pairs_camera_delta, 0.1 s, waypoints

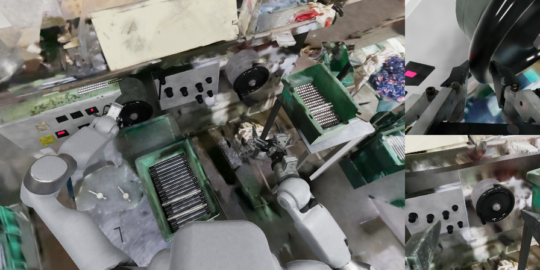R 234 -38 1046, -16 -75 65, 99 -15 8, 88. L -424 -98 1341, -17 -26 95, 86 43 27, 25. Camera 1129, 0 -45 -89

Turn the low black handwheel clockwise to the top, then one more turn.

L: position x=+23 y=-23 z=-20 rotation rx=-1.7 ry=-3.4 rz=+12.6 grip=-5
